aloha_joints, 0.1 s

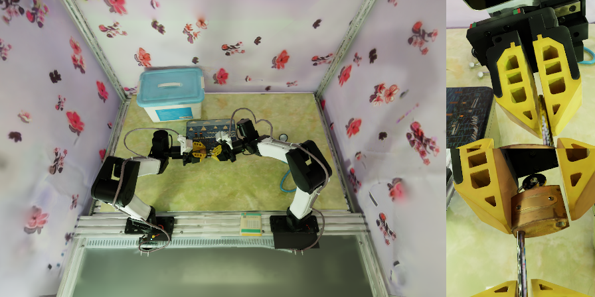R joints 32 102 58 -1 -61 -28, 269 33 136, -17 93 -34, 97 10 -21, 4. L joints -13 91 31 40 70 23, 277 77 154, 9 -99 -12, -99 -9 -6, 29. Camera -165 -3 950, 50 -1 -87, -1 -100 0
[-0.230, 1.581, 0.534, 0.700, 1.228, 0.394, 0.31, 0.552, 1.788, 1.014, -0.010, -1.057, -0.492, 0.04]

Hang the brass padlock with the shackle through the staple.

[-0.230, 1.581, 0.534, 0.700, 1.228, 0.394, 0.46, 0.552, 1.788, 1.014, -0.010, -1.057, -0.492, 0.00]
